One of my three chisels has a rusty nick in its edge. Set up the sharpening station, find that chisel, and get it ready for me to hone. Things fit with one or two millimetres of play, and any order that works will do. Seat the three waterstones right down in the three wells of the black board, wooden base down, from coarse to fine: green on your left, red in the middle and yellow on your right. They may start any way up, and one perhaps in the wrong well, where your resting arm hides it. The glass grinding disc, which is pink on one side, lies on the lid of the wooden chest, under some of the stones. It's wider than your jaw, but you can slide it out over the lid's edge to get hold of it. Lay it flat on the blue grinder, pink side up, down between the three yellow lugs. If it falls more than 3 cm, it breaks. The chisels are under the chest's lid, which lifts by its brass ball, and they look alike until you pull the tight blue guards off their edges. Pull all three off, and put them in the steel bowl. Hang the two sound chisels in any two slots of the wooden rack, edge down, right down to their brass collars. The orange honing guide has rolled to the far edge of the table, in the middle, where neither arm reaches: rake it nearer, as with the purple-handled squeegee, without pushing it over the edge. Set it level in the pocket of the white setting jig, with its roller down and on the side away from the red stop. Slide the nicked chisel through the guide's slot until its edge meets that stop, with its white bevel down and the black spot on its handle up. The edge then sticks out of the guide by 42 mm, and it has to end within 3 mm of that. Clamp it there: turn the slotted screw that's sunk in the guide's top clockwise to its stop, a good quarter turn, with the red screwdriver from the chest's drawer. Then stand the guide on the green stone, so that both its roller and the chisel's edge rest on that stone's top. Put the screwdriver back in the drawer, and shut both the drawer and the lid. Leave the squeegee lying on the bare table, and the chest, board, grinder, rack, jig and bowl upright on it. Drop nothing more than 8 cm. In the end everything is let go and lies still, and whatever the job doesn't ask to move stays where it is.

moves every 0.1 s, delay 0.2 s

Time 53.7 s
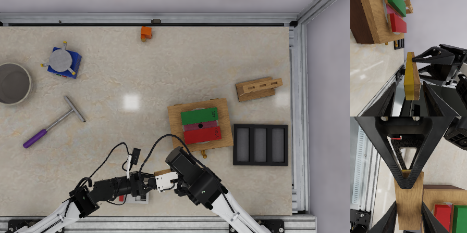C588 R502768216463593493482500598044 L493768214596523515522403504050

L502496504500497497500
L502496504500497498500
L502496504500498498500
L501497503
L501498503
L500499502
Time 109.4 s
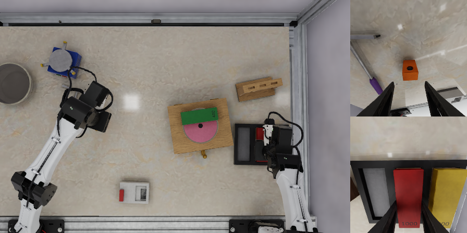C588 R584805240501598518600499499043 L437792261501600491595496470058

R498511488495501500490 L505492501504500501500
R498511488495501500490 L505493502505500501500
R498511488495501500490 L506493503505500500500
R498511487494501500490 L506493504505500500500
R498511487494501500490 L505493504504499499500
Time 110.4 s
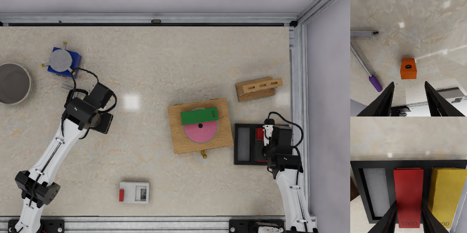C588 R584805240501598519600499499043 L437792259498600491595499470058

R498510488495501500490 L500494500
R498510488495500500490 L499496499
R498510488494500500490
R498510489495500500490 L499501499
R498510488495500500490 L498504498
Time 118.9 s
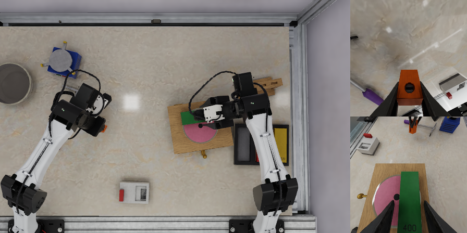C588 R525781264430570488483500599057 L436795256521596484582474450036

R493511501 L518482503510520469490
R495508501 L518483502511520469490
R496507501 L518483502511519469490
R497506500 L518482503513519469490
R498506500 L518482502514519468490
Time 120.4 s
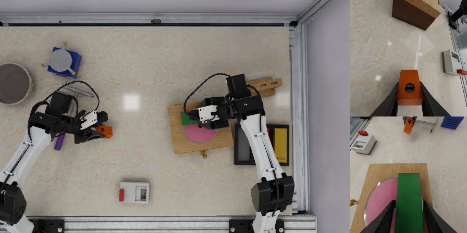C588 R523785264431571489485501599057 L441798251575564483512461409036

R500498500 L514483503524513466490
R500498500 L513485503524513467490
R500498500 L513489502522512468490
R500498500 L511491502520511470490
R500498500 L509493502515509475490
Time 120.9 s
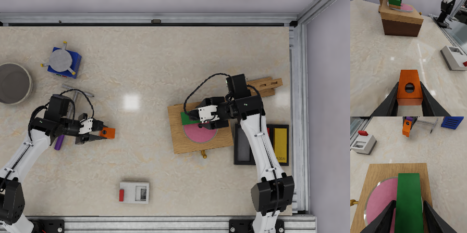C588 R523785264431571489485501599057 L444798251587547485492483402036

R500498500 L507497501509507480490
R500498500 L506499501505505484490
R500498500 L505500501503504486490
R500498500 L504502499501504487490
L504503499500504488490
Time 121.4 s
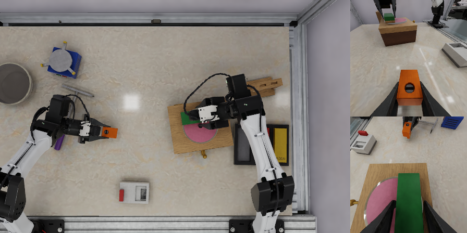C588 R523785264431571489485501599057 L445799252592537486486498401036

L503501498500504489490
L503498498499503489490
L503495498499503489490
L503495498499503489490
L503494498498503490490
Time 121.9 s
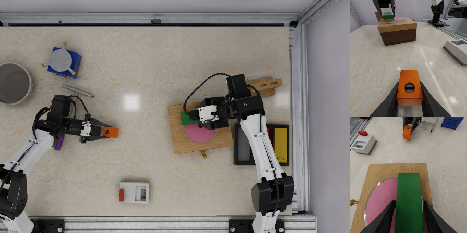C588 R523785264431571489485501599057 L446801252592537486485500401036

L503494498498503490490
L502494497498503491490
L502493498499502492490
L502493499499502494490
L502493499500502495490
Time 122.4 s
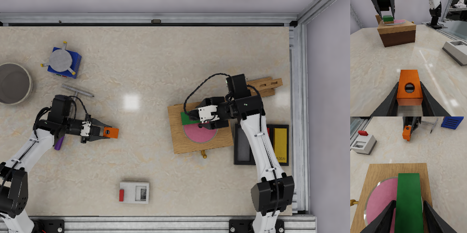C588 R523785264431571489485501599057 L446802252594532484484499401036

L501495499499501497490
L501496500
L500497501
L500498502
L500498502
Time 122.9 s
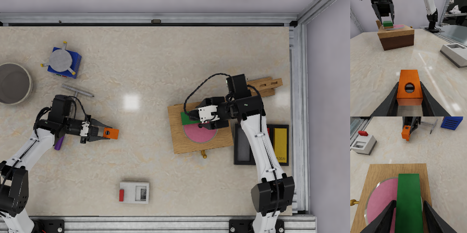C588 R523784264430571489485500599057 L446800251595527483482499402036

L500498502
L500498502
L500499502
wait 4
R500500500500500500460
R500500500500500500460
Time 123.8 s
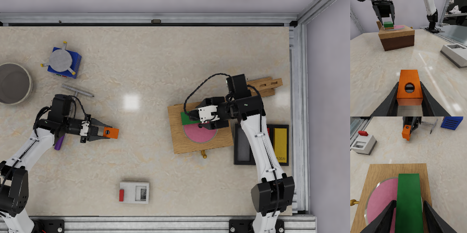C588 R523784264430571489485500599057 L447800251595527483482499402036

R500500501500500500460
R500500500500500500460
R500500501500500500460
R500500501500500500460
R502485499500502499490 L500501501
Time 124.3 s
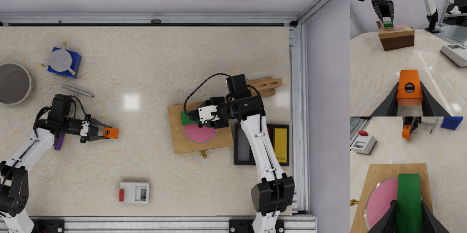C588 R523784264430571489485500599044 L446800251595527483482499402036

R504471498499504499490 L500502501
R505466498499504498490 L500503501
R511462495498511496490 L499504501
R519466491497517493490 L499506501
R525472486494523491490 L499507501500500502490
R528478486493526489490 L499508501
R530484491493529490490 L499509500
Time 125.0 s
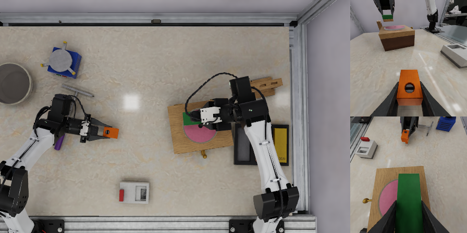C588 R525774260433574494494502600044 L446800252595527483482500402036

R531489495494530490490 L499512499
R531493497495531491490 L499513499
R530494498496531491490 L499512499
R530495499498532492490 L499511499
R530497500499532493490 L499509499
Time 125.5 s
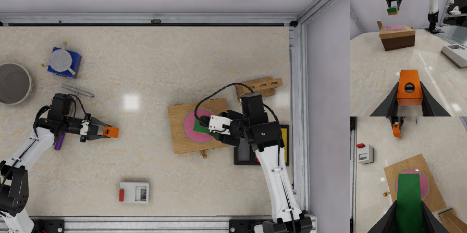C588 R534768253443582507525509597044 L446800252595527483482499402036

R530499501500533495490 L499509499
R530500502500533496490 L499509499
R530501504501533497490 L499507500
R529501505502533497490 L499504500
R529503505503533498490
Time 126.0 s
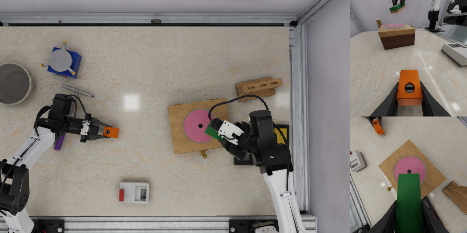C588 R543768248454586521555509583044 L446802252594528483482499402036

R529503505504533499490
R530504505505534500490
R530504507506534500490
R529505508507534500490
R529506508507533501490
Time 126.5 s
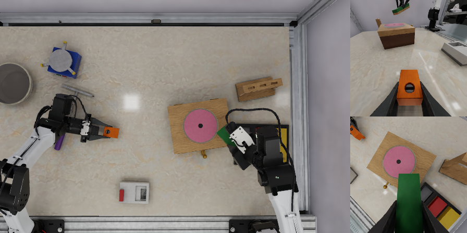C588 R552771243465587535580508559044 L446802252594528483482499402036

R530509508508533502490
R530511509509534502490
R530513509510534503490
R529513510511534503490
R528515511512532504490
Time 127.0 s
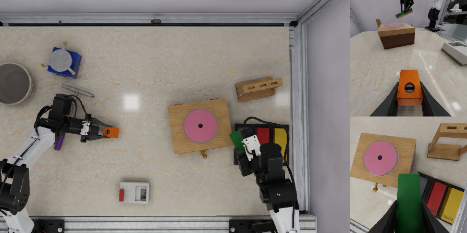C588 R560777238478586546595508530044 L446802252594528483482499402036

R528515512512531504490
R521520516511524503490
R514521519510518501490
R508519521509512500490
R506509522509509500490
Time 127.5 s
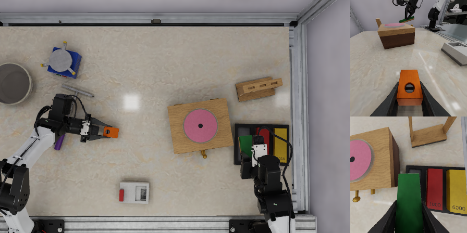C588 R566788235488583554599511504044 L446802252594528483482499402036

R505507521508507499490
R503505520508505499490
R502508517507505499490
R502509515506504499490
R502507515506504499490
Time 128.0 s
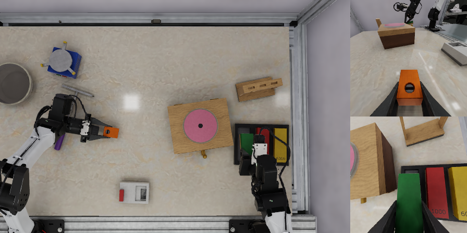C588 R567794237491582557599512499044 L446802252594528483482499402036

R502505516506504498490
R502505515506504498490
R502505514505503498490
R503504514505504499490
R503501514505504499490
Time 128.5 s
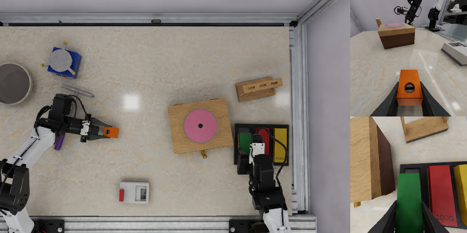C588 R566798237491581557599512499044 L446802252594528483482499402036

R503499513505504499490
R503497513505503499490
R504497512505503498490
R504498511505503498490
R503498511504503498490
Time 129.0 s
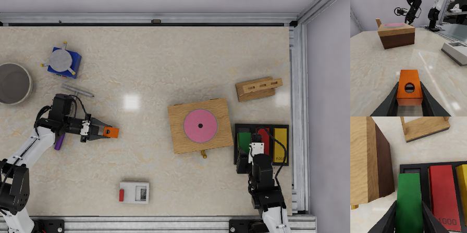C588 R566799238491581558599512499044 L446802252594528483482499402036

R503498510504503499490
R502497508503502499490
R501496506503502500490
R501497503
R500498501
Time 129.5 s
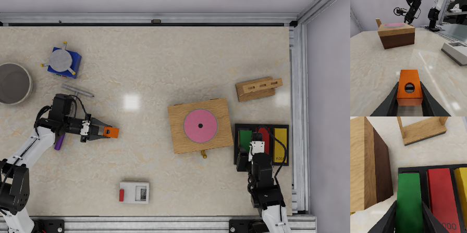C588 R567799240493579561599511497044 L446802252594528483482499402036

hold
hold
hold
L500501499500499501540
L500501500500499501540
L500501500500499501540
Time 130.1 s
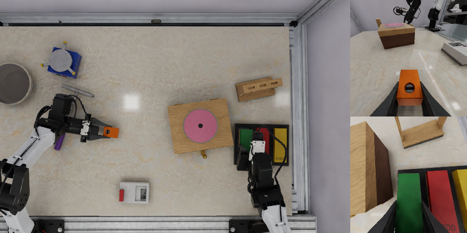C588 R567799240494579562599511496044 L446802252594528483482499402037

L501497498500500498512
L501496498500501497508
L502496498
L502495498
L502495498
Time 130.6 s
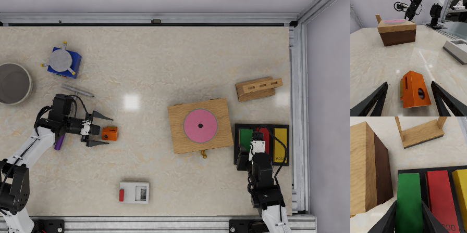C588 R567799240494579562599511496044 L446804252594531484484498401083

L501495498
R499503501497499500490 L498480498
R498505503496499500490 L495466499
R498506505494499500490 L492454500
R497506505495499501490 L493448501499499504500
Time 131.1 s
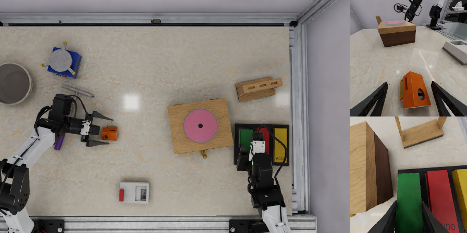C588 R567799240494579561599511496044 L445803251594530483483497401083

R498506504497499502490 L495448501497498509500
R498508501498499502490 L497461497493496516500
R499511500498500502490 L498477495489493523500
R500511499 L499489493487491527500
R501510500498500501490 L500493493486489529500
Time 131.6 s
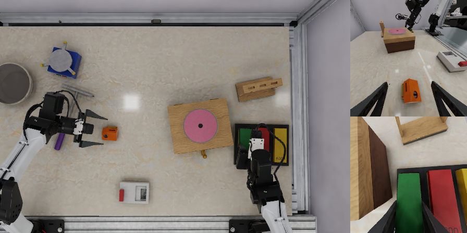C588 R567801241494582557599510496044 L443788252592536485487492401083

R502508499 L501494493488488529500
R504508500 L500493495490485528500
R508508500498501500490 L498494496492483528496
R510508500498501499490 L497495498494481527500
R512507500499502498490 L496498497494479527500
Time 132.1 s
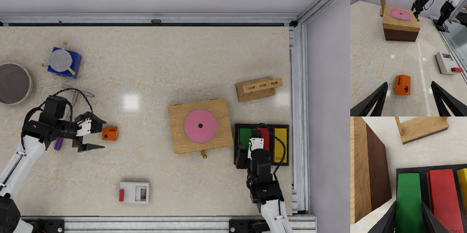C588 R567802241494582557599510495044 L444786249580558488504475403082

R513507499499502496490 L495501497495478527500
R512507499499501493490 L494503496495476526500
R512507500499501490490 L493504495496475525500
R510507501499501488490 L492505496498473522500
R509508502499501487490 L492504497500472520500
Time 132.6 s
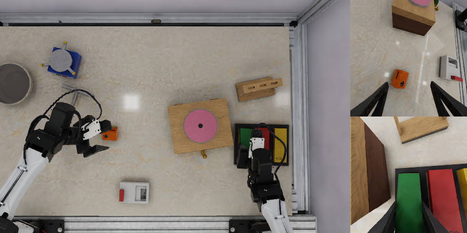C588 R568802241494582557599510496044 L444786247564577499531473409080

R506505507501501488490 L492503500503470518500
R503502512502500491490 L494500504507469516500
R501499514503500494490 L494499507510468514500
R500495515504500496490 L495498509512468512500
R499495512506500498490 L495497511514467510500
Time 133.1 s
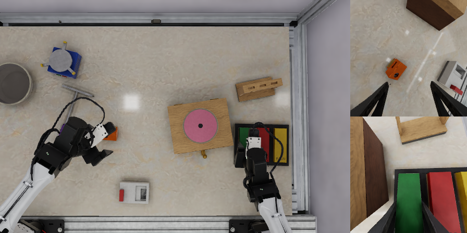C588 R567803243501581558600501497044 L444789242546588511561478423080

R499495511508500498490 L495497512515467509500
R500497510510500499490 L495497512516467507500
R500498509512500499490 L495496513517467504500
R501502504510499499490 L495497513519467502500
R501506499508499498490 L495497514521467500500
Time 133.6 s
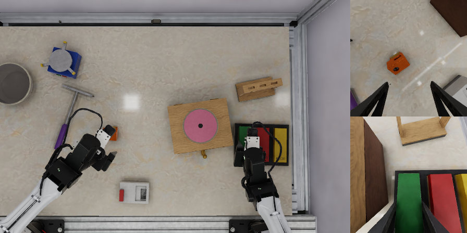C588 R567803243502579561600500497044 L443793239530591530583491445080

R502510494503499498490 L497493515520471499500
R503513491499499497490 L498489517518476498500
R503515488495499497490 L498485518517481498500
R504517485493499497490 L497486516515484499500
R504519483492499496490 L497488513513487500500
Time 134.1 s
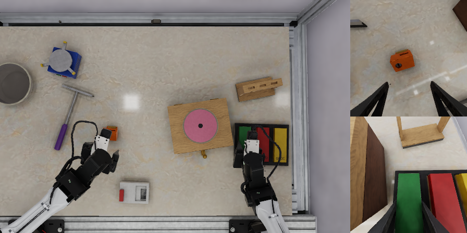C588 R567804243502575566600500497044 L443796238519587546595496469080

R504521481491499496490 L497488511512489500500
R505523479490499496490 L497489511511490501500
R505525477489498496490 L497491509511491501500
R505527475488498496490 L498490509511492502500
R505527475488498496490 L498491509510493502500
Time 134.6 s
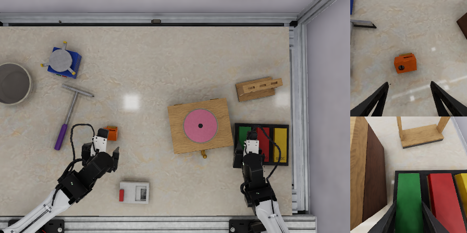C588 R567804243502574567600499497044 L443796239515584552597496478080

R505526476487499496490 L497490509509494502500
R505526476487499496490 L497491509508495502500
R505526476487499496490 L497491509508496502500
R505526476487498496490 L497492508507497502500
R505526476487498496490 L497493507506497502500
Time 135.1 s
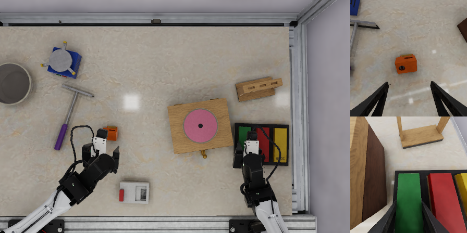C588 R567804243502574567600499497044 L443796240514582555598496481080

R505525476487499496490 L497495505504498502500
R505524478488499496490 L497497503503499502500
R505524478488499497490 L498498501
R505524478488499497490
R505524478488499497490
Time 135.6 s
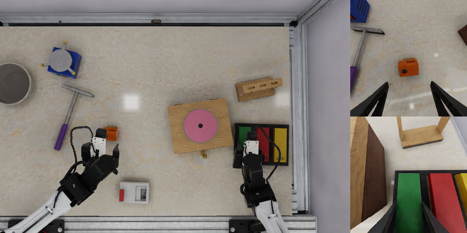C588 R567804243503574568600499497044 L442794242511580560599499483080

R505524478487499497490
R505524478487499497490
R503515486492499498514 L501505503499498500500
R501507493496500499514 L503511507499496499500
R501492495497499499513 L503514510499494499500
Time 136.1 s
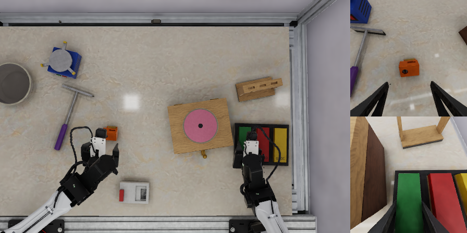C588 R567805243503574568600499497044 L442794242510579560599500483080

R499476499 L504518512499493500500
R498462501500498500500 L504517513500492500500
R494452509500493497500 L505513516501494499500
R491449513499488495500 L506509518502495498500
R489457512494482491500 L507509518502497498500
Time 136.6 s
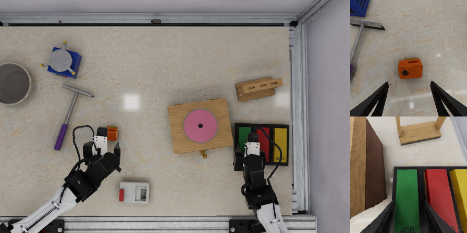C588 R568799241504576565600497498056 L442800243506581559599501488080

R488464509491479489500 L506510518501497498500
R487471507490476487495 L505508517501497498500
R487475506489475487495 L504506517501497498500
R487478506489473487494 L503504517501498498500
R487477507489473488500 L503504516
